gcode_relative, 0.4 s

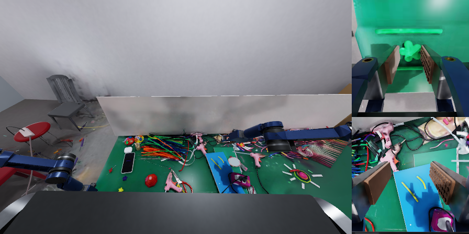R 449 -329 218, 42 11 -90, -8 -98 -16, 52. L 171 450 25, 0 -1 -100, 0 -100 1, 29. Base. Camera 16 -1 822, 74 0 -68, 1 -100 1

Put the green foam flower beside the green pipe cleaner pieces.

T1 G91 G1 X0.0 Y0.0 Z0.0 A0.0 B0.0 C0.0 S52.3
T2 G91 G1 X0.0 Y-0.2 Z-8.2 A0.0 B0.0 C0.0 S42.1
